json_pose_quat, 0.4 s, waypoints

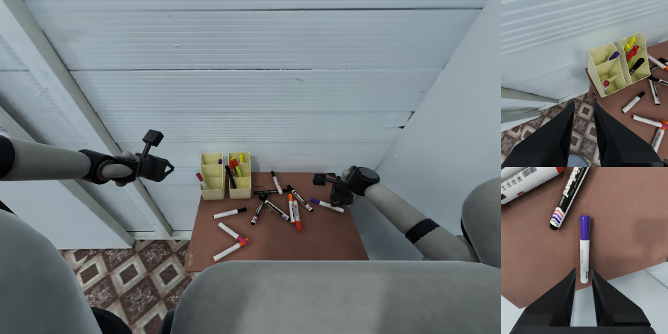R 478 -262 44, 4 7 -100, 91 -41 1, 25. L 508 341 205, 66 -25 -71, -36 -93 0, 29. Base. Camera 63 58 665, 70 0 -72, 0 -100 0
{"right": {"position": [0.478, -0.262, 0.044], "rotation": [0.019, -0.839, -0.542, -0.037], "gripper": 0.025}, "left": {"position": [0.508, 0.341, 0.205], "rotation": [0.071, 0.910, -0.168, 0.373], "gripper": 0.029}, "base": [0.000, 0.000, 0.000]}

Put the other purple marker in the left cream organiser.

{"right": {"position": [0.493, -0.214, 0.060], "rotation": [-0.030, -0.834, -0.549, 0.052]}, "left": {"position": [0.507, 0.345, 0.202], "rotation": [0.071, 0.909, -0.166, 0.376], "gripper": 0.030}, "base": [0.000, 0.000, -0.002]}
